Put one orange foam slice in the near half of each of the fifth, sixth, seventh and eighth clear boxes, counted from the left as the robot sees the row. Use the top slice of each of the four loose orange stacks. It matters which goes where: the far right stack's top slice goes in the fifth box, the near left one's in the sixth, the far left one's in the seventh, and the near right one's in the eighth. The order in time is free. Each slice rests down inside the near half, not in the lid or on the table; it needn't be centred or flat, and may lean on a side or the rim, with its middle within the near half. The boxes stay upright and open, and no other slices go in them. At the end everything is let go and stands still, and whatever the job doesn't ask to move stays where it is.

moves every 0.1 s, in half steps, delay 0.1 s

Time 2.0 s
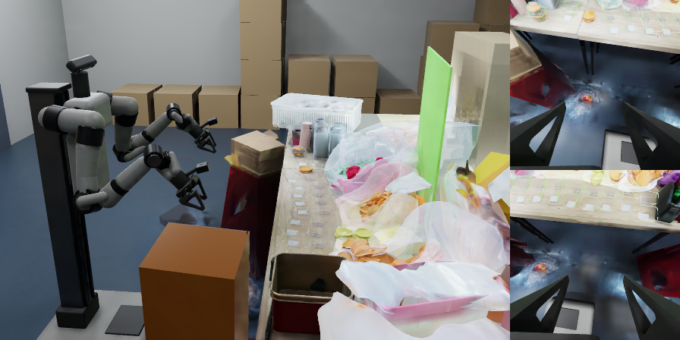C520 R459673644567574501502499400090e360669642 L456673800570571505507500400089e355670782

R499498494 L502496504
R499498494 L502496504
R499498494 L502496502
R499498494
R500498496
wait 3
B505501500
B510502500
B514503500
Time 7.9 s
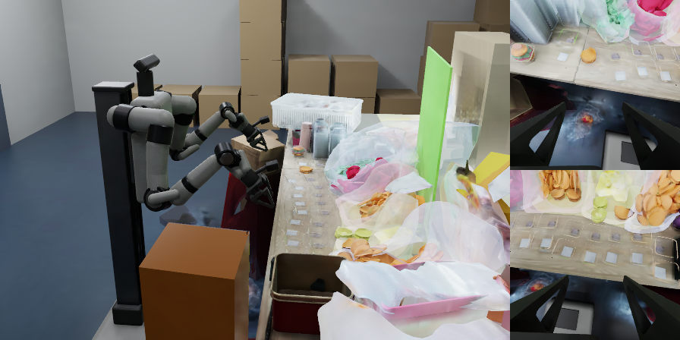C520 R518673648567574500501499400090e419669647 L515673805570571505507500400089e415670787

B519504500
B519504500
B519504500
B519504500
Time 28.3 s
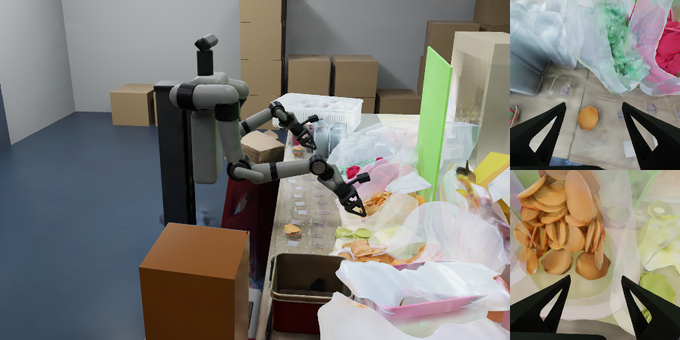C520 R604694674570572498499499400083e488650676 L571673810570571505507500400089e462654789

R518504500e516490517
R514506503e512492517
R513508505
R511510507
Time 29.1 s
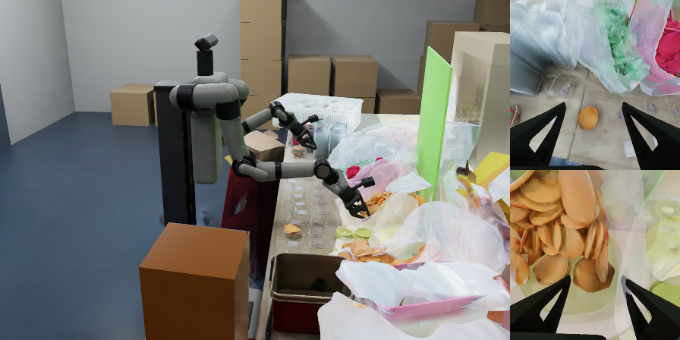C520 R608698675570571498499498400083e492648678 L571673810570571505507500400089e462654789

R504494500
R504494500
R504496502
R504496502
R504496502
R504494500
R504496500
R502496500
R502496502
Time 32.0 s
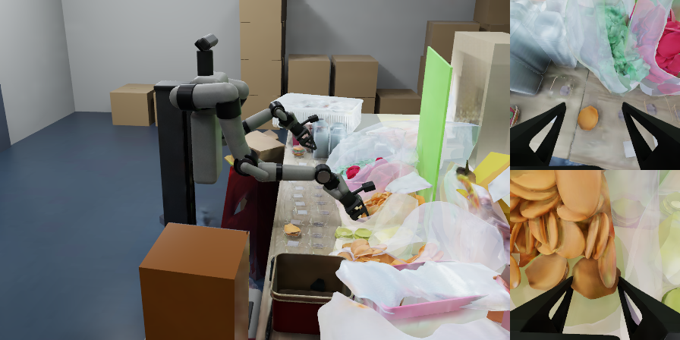C520 R609703676571571499499499400068e494647679 L571673810570571505507500400089e462654789

R500498500500500500495
R500498500500500500495
R500498500500500500495
R500498500500500500495
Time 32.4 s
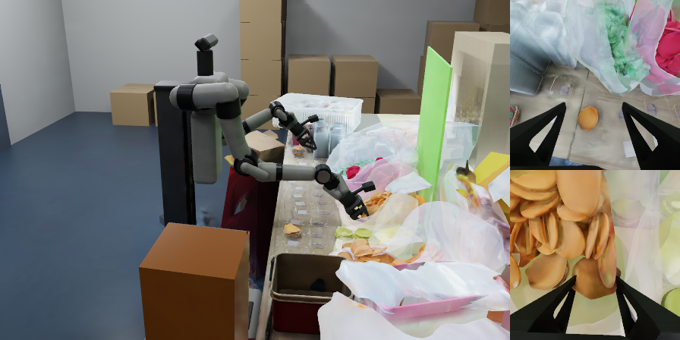C520 R609703676571571499499499400060e494647679 L571673810570571505507500400089e462654789

R500498500500500500495
R500498500502500500495
R500498500502500500495
R500498500500500500495
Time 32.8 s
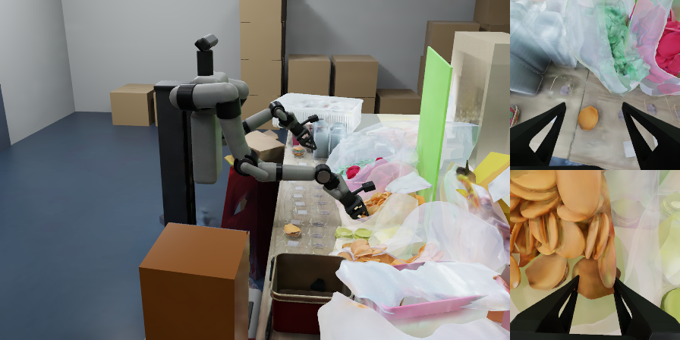C520 R609703676571571499499499400053e494647679 L571673810570571505507500400089e462654789

R500498500500500500495
R500498500500500500495
R498498500500500500495
R498498500500500500509
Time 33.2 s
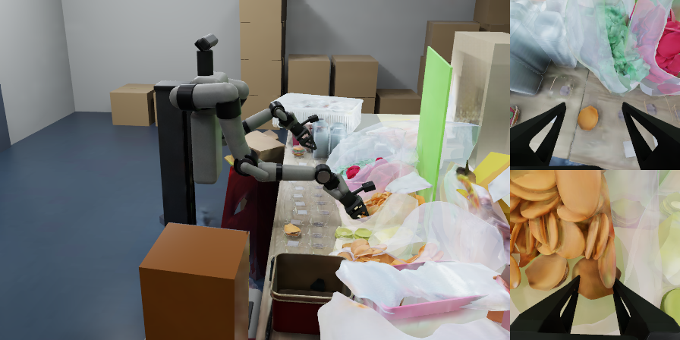C520 R609703676571571499499499400051e494647679 L571673810570571505507500400089e462654789

hold
hold
hold
R494484499
R488472499
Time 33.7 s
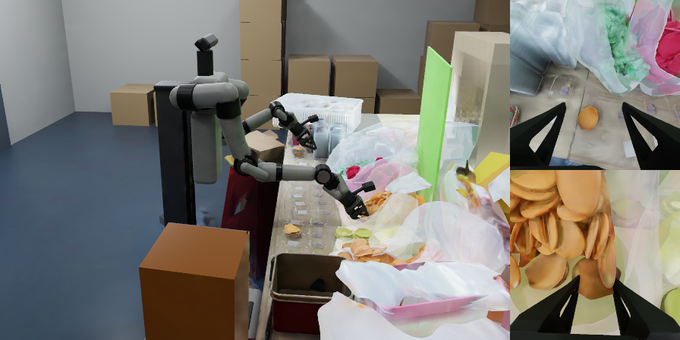C520 R609703676571571499499499400051e494647679 L571673810570571505507500400089e462654789

R471454511
R452452521
R439466530500498504500
R433482533501494508500
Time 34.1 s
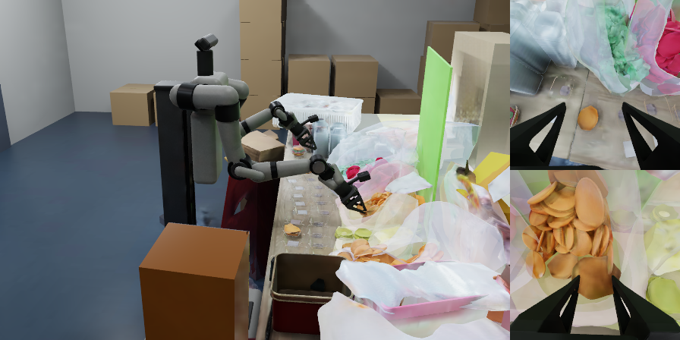C520 R604693678572570499500499400051e487651679 L571673810570571505507500400089e462654789

R435488533501492508500
R439494534499490508500
R438500540499486510500e462512502
R438504544499484512500e466510499
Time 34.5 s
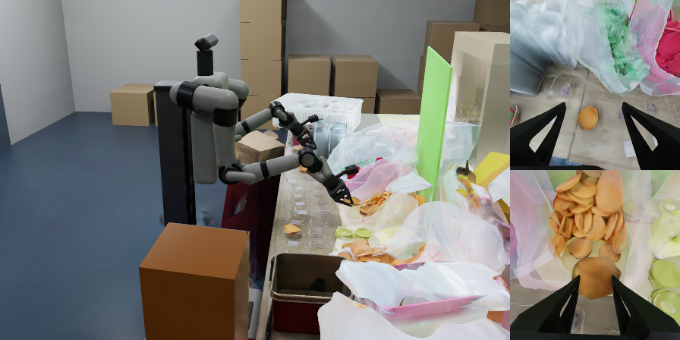C520 R592690685568573504506500400051e478655679 L571673810570571506507500400089e462654789

R438504544499484512500
R438504546497484512500
R438504546499484512500
R438504544497484512500
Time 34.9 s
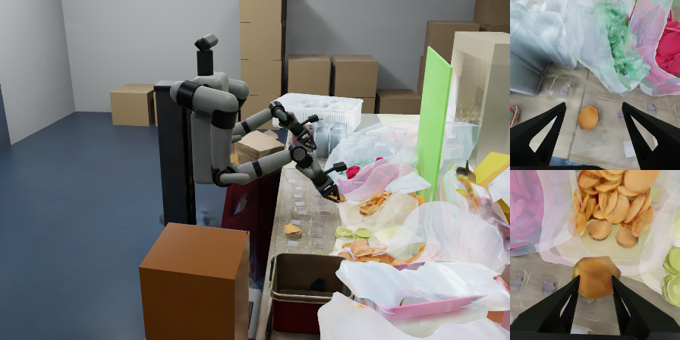C520 R581690693563578509515499401051e473657678 L571673810570571506507500400089e462654789

R438502542497482512500
R440502544497482512500
R440502542497484512500
R437502549497484512500
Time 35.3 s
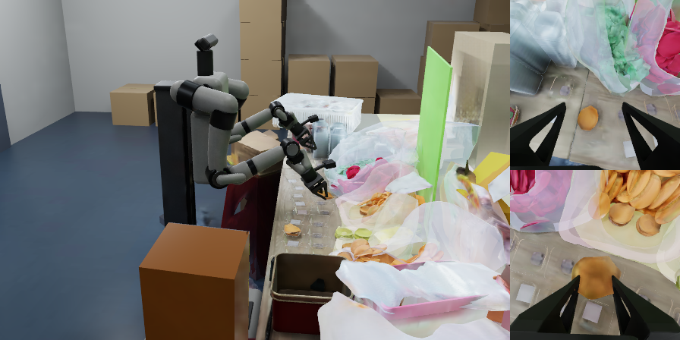C520 R569690702554583514527499404051e468658676 L571673810570571506507500400089e462654789

R438502546497484510500
R445506536497486508500
R454508527497490506500
R460508524497492506500
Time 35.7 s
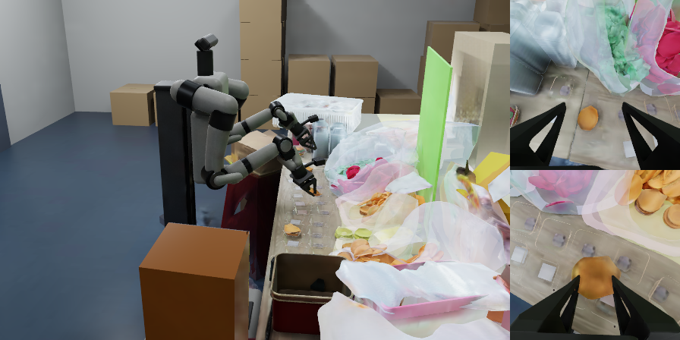C520 R559691711548586518536500407051e465658675 L571673810570571506507500400089e462654789

R468506521496494504500
R475504515498496504500
R479506510
R483506508
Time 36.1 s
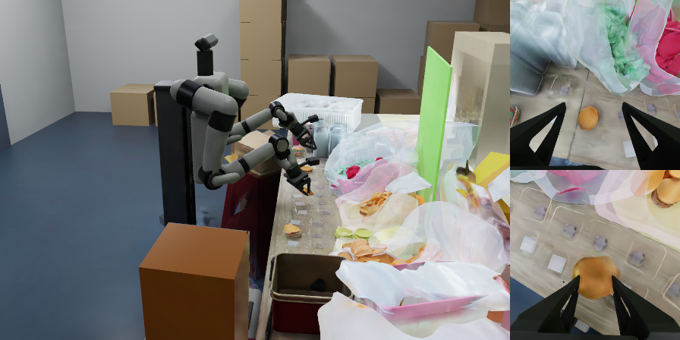C520 R553692715544588520540500408051e463659675 L571673810570571506507500400089e462654789

R483508510
R485506508498498500500
R486506505
R488504505
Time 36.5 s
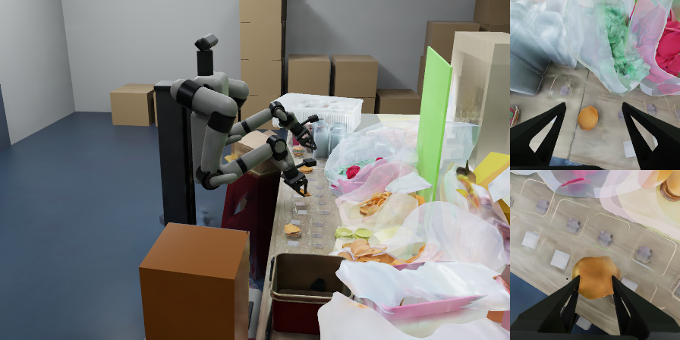C520 R550694717543588520540501409051e461659676 L571673810570571506507500400089e462654789

R492502503
R496498502
hold
hold
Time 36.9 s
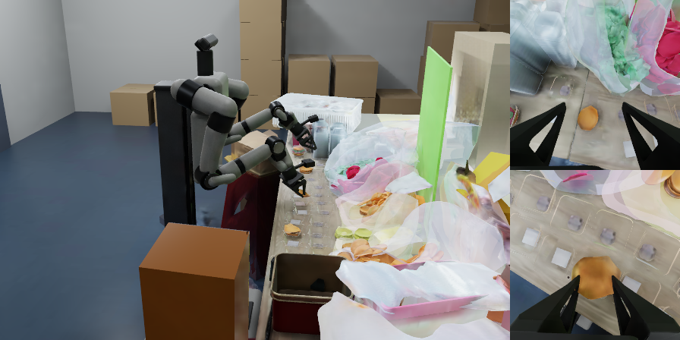C520 R548695718543588520541501409051e459659676 L571673810570571506507500400089e462654789

hold
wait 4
R500510502
R500522504
R496530502
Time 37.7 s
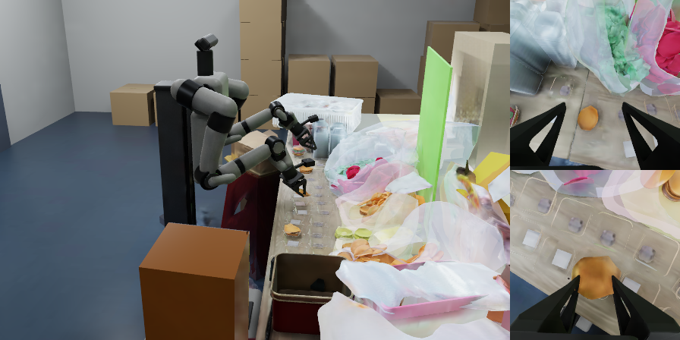C520 R549695718544588520541500409051e459659676 L571673810570571506507500400089e462654789

R494530499
R498516498498500502514
R498508498498500502505
hold
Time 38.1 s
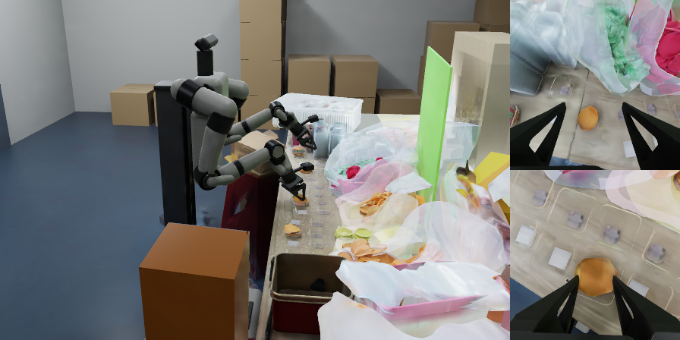C520 R548699719544588520541500409055e458659676 L571673810570571506507500400089e462654789

R500500496500500502495
R502500496
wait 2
R498486498
R498470498
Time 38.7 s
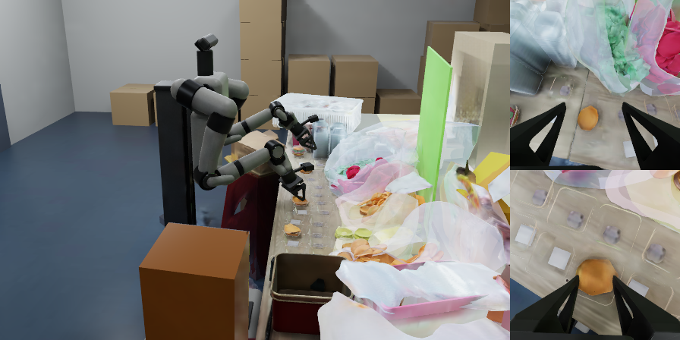C520 R548700719544588520541500409055e458659676 L571673810570571506507500400089e462654789

R527448489502506496500
R553436483503510492500
R572454477505514489506
R579478470505516489506
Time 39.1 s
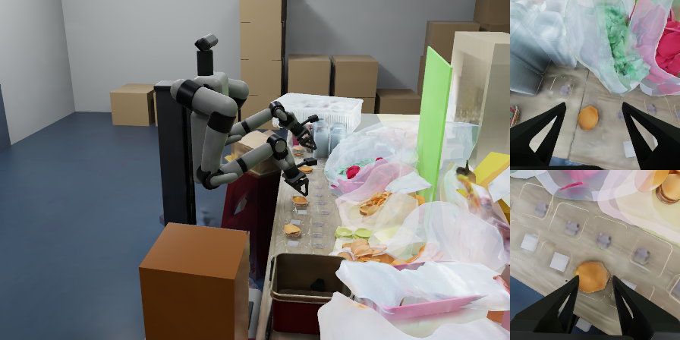C520 R553692716546587518538499407056e462659677 L571673810570571506507500400089e462654789

R574496473505516491500
R545496487504508496500
R549492489503508494505
R563494484505512491505
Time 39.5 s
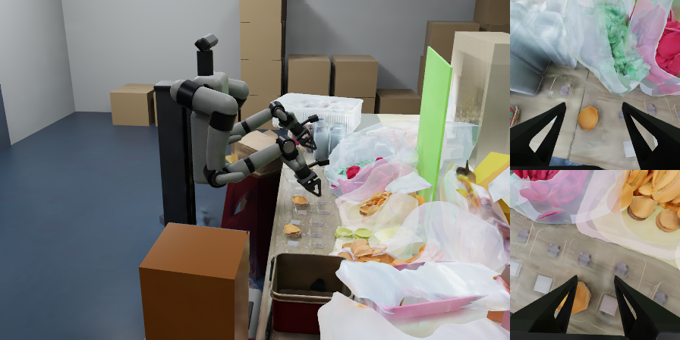C520 R564691711552584514530498404060e467659679 L571673810570571506507500400089e462654789

R576494472505516489500
R551490485503510494500
R549492487503508494505
R562494480505512491505
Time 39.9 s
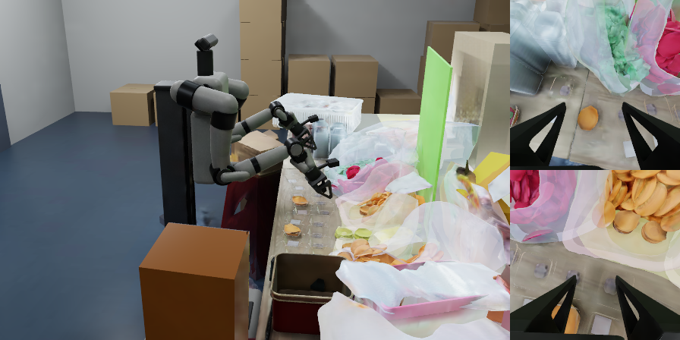C520 R576691707557581511522499402065e473657683 L571673810570571506507500400089e462654789

R575494468503516490500e537484532
R551490487503508492500e525488530
R550490493505508493500
R561496482505512491500
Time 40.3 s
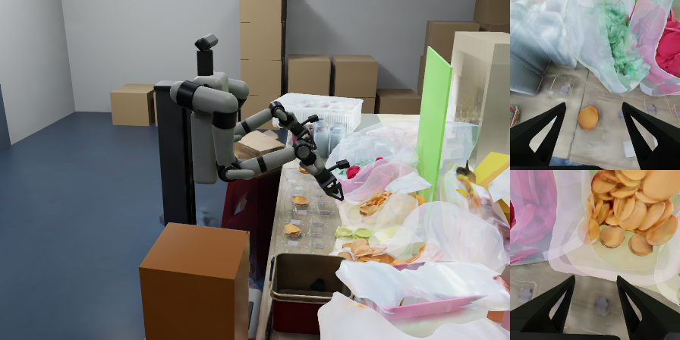C520 R587691702563578507514498401069e478655687 L571673810570571506507500400089e462654789

R575494470503516490500
R551488485501510492500
R545494487501508494507
R547502485501508494507
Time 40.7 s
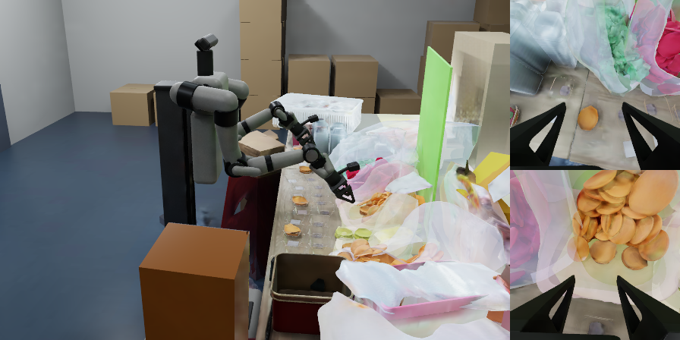C520 R598692699567574504507499400070e485652690 L571673810570571506507500400089e462654789

R546506479500510496505
R541498488499508494500
R533496493502506496500
R523502494
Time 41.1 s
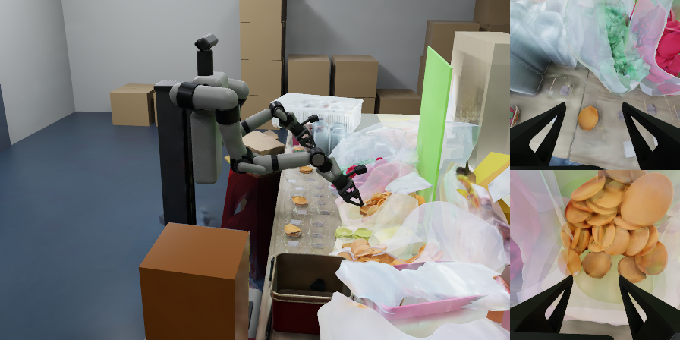C520 R605694696570572500502499400075e490649692 L571673810570571506507500400089e462654789

R518506496e514486515
R514506499e510488517
R513506505504500498500
R511510505
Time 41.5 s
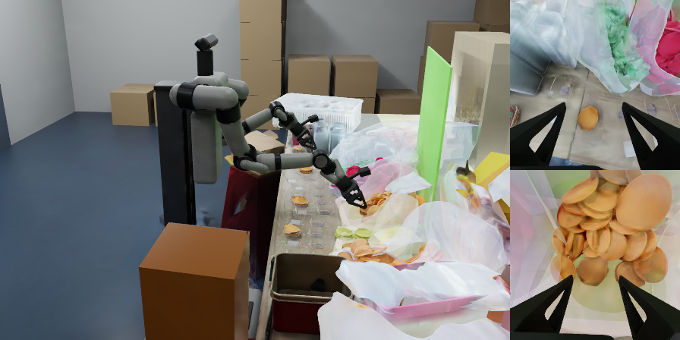C520 R608696694570571499500498400075e493647693 L571673810570571506507500400089e462654789

R510510501
R512502501
R508496503
R506492503
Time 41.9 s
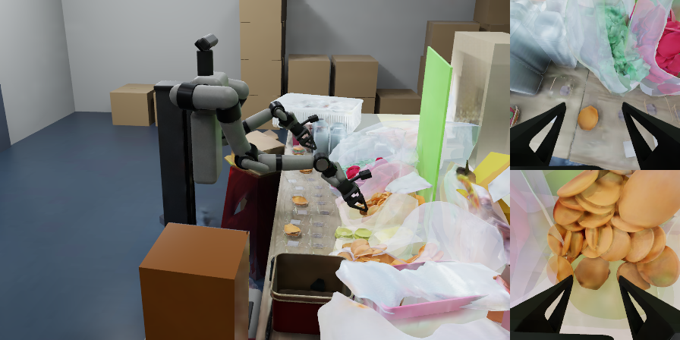C520 R609698694570571499500499400075e494646694 L571673810570571506507500400089e462654789

R504496504
R504496504
R502494504
R502494504
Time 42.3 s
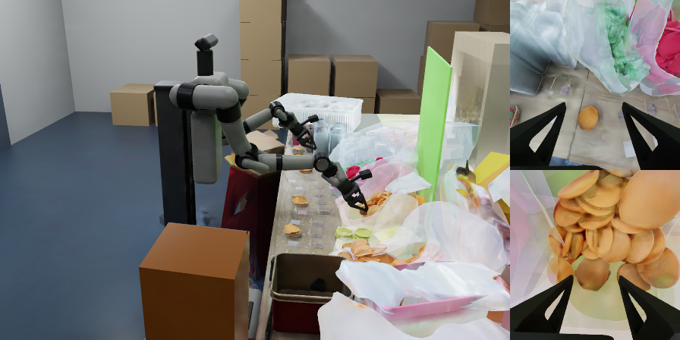C520 R610698694570571499500499400075e494646694 L571673810570571506507500400089e462654789

R502496504
R502496504
R502496504
R502496504
R502496504
R502494504
R502494504
R502496502
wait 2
R502506504
R503512506
R501514508
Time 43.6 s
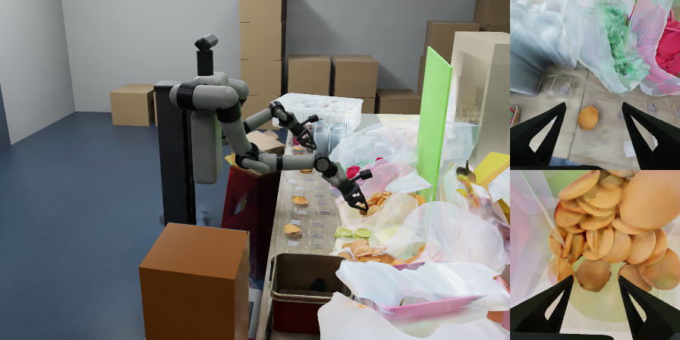C520 R610699695571571499500499400075e495645694 L571673810570571506507500400089e462654789

R502512504
R504508502
R502508500
R502508502
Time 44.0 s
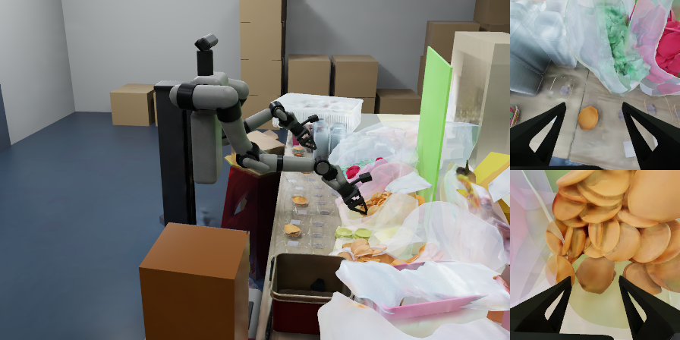C520 R610702696570571500500500400075e495645694 L571673810570571506507500400089e462654789

R502510500
R502504500500502500495
R502498498500502500495
R502494498498502498495
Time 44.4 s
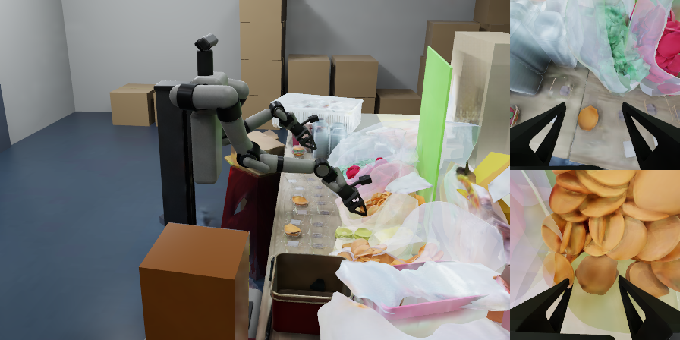C520 R610704696570571500500500400074e496644694 L571673810570571506507500400089e462654789

R502496498498502498495
R500496498498502500495
R500498500500502500495
R498498500500502500495
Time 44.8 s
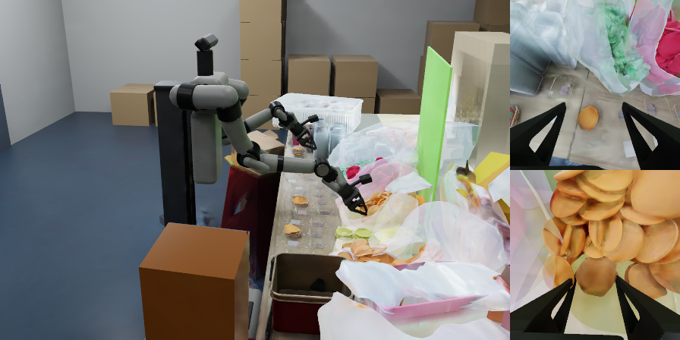C520 R611703696571570500500500400064e496644694 L571673810570571506507500400089e462654789

R498500498500502502495
R500498498500500500495
R500498498500500500495
R498500498500500502495
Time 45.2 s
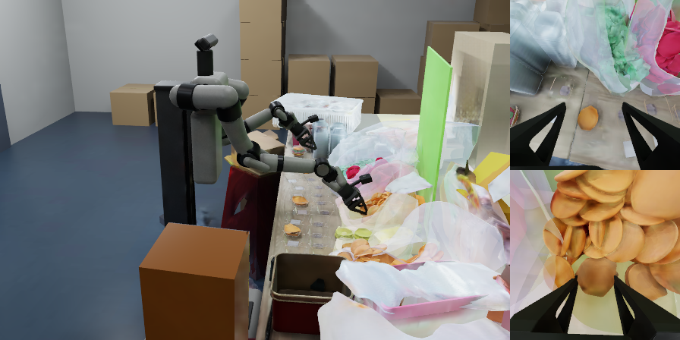C520 R611703696571570500500500400056e496644694 L571673810570571506507500400089e462654789

R498500498500502502495
R498500498500502500495
R498500498500500500495
R498498498500500500495
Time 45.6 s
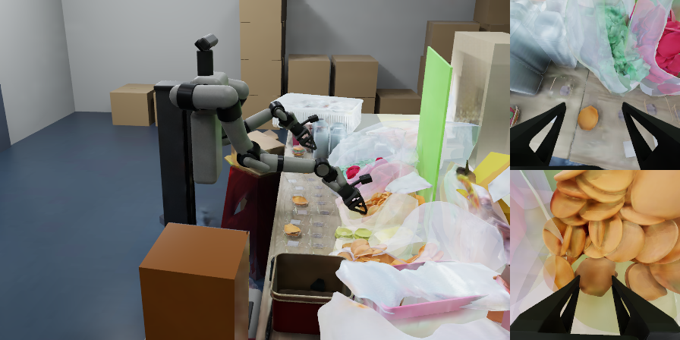C520 R611703696571570500500500400050e496644694 L571673810570571506507500400089e462654789

R500498500500500500495
R500498500500502500509
hold
hold
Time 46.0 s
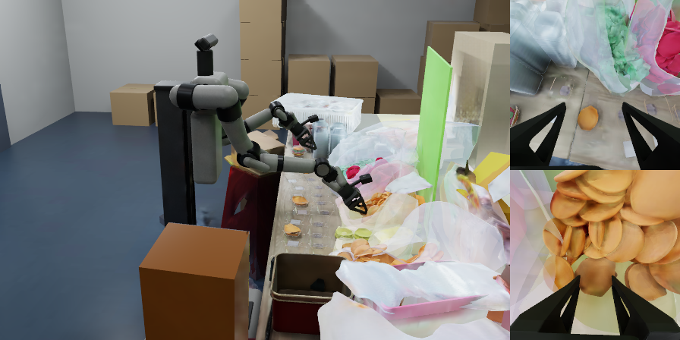C520 R611703696571570500500500400050e496644694 L571673810570571506507500400089e462654789

hold
hold
hold
hold
R494484499
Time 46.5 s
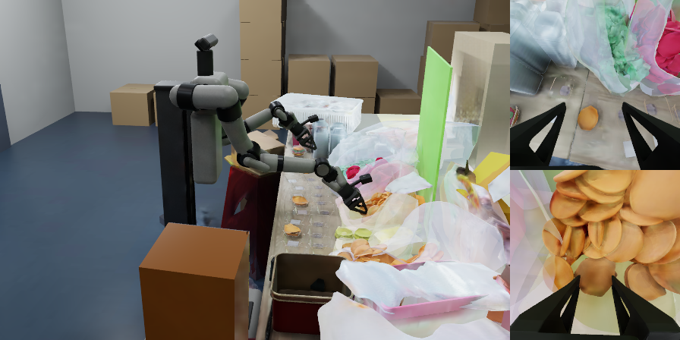C520 R611703696571570499499500400050e496644694 L571673810570571506507500400089e462654789

R490472499
R470454497
R449448495
R430468485500496504500
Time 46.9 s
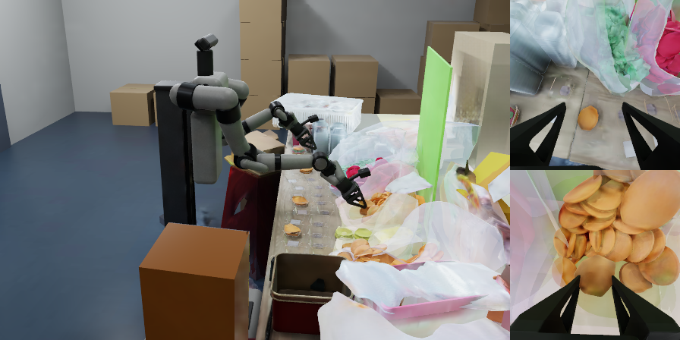C520 R608695695572569498498499400050e491647695 L571673810570571506507500400089e462654789

R422486486501494508500
R426490485499494508500
R429494489501492510500
R426500487501490512500
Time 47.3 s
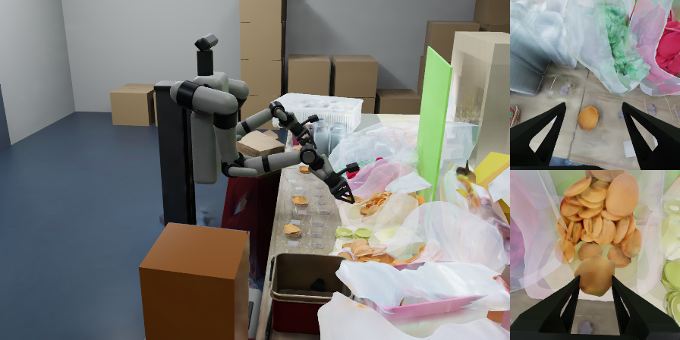C520 R595690691569572499500499400050e480654692 L571673810570571506507500400089e462654789

R426506483501490512500
R426506487501490512500
R424506487499488512500
R427504489499488512500
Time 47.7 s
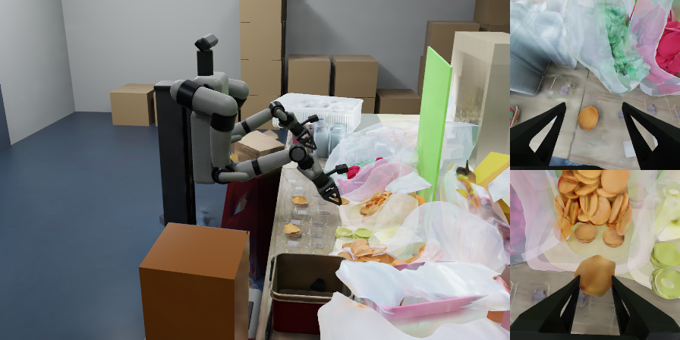C520 R581690687564577502504499400050e471658686 L571673810570571506507500400089e462654789

R426504487499488512500
R424504487501490514500
R426504487501490512500
R424506487501488512500
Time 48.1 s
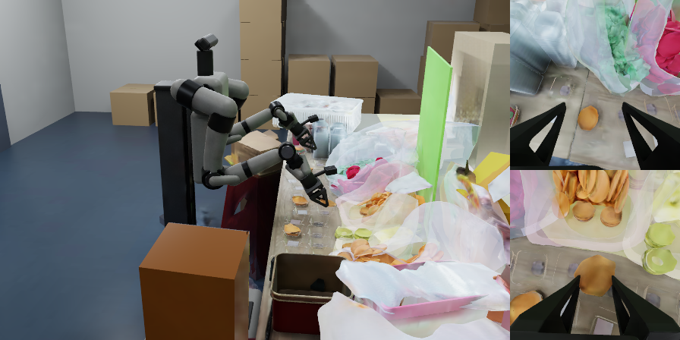C520 R569690683558581504509498400050e464660679 L571673810570571506507500400089e462654789

R422506486499488514500
R424504483499490514500
R434506482499492510500
R442510486499494508500
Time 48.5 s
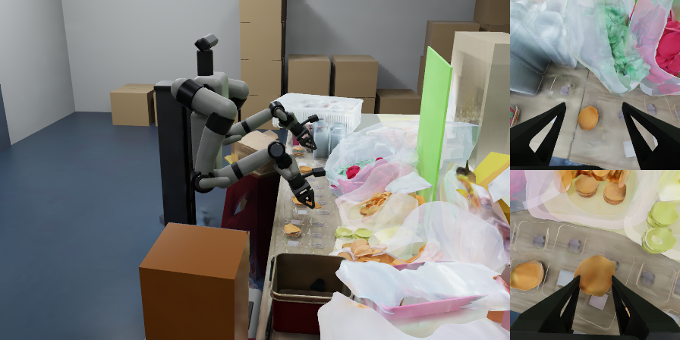C520 R554690679551585507516499401050e454660670 L571673810570571506507500400089e462654789

R449514491501494508500
R459508494501496508500
R467506495501496506500
R475504490
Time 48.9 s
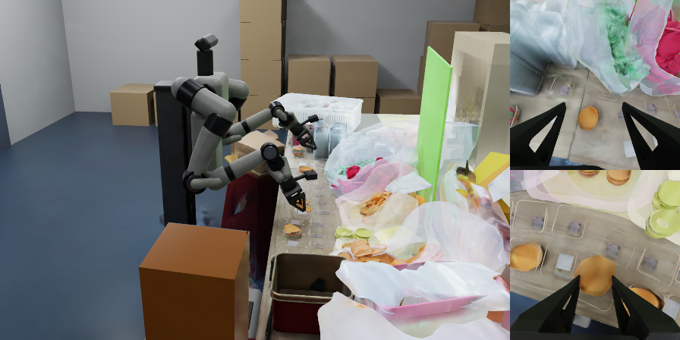C520 R547692678548587509518501402050e448659665 L571673810570571506507500400089e462654789

R483504490
R483506496
R482506498
R481504496
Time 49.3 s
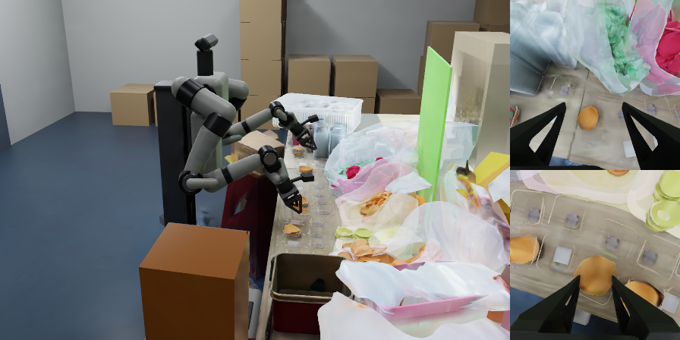C520 R543694676547588509519500402050e446657659 L571673810570571506507500400089e462654789

R483504496
R490502497
R494500499
hold
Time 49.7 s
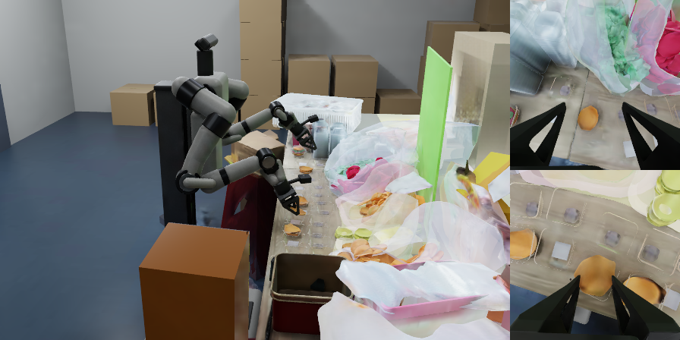C520 R541695676547588509519500402050e444656656 L571673810570571506507500400089e462654789

R496498500
R496496502
R498496502
hold
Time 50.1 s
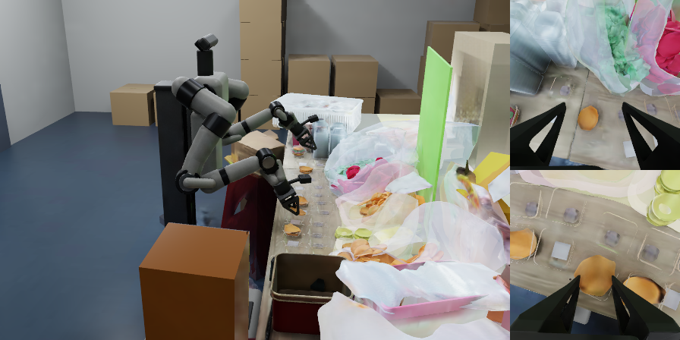C520 R540695676547588509519500402050e444656656 L571673810570571506507500400089e462654789

hold
hold
hold
hold
hold
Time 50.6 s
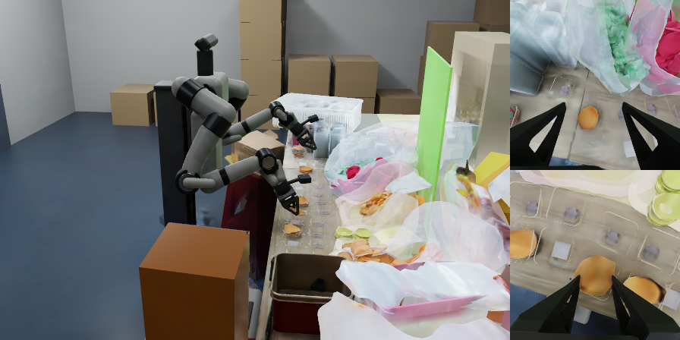C520 R540695676546588509519500402050e443656656 L571673810570571506507500400089e462654789

hold
R498510502
R496522502
R496528500
R492530505
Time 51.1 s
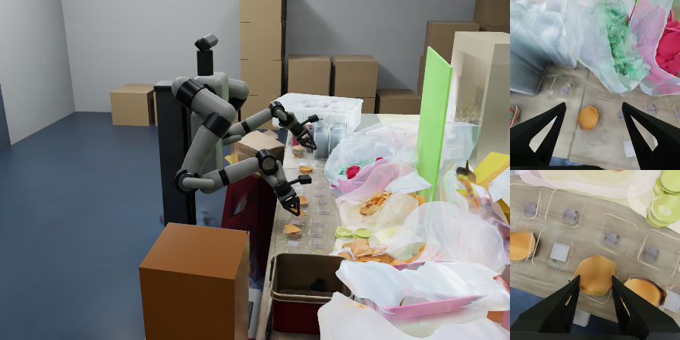C520 R541697675548587509519500402050e443656655 L571673810570571506507500400089e462654789

R496516504500498502514
R496508504500498502505
R496502504e499500508
R498502504500498502495
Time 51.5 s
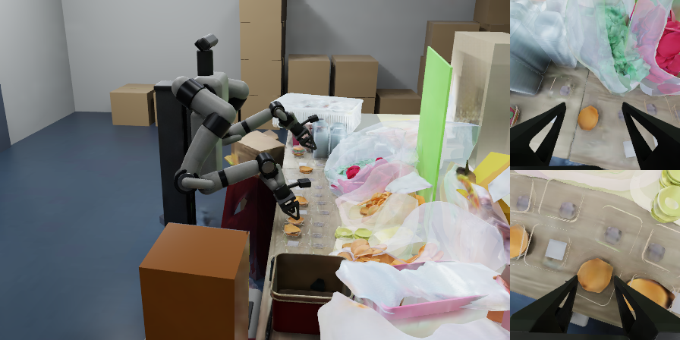C520 R540699675547588508519499402059e442656655 L571673810570571506507500400089e462654789

R497502506
R497500510
R497500510
R499486510
R499472510
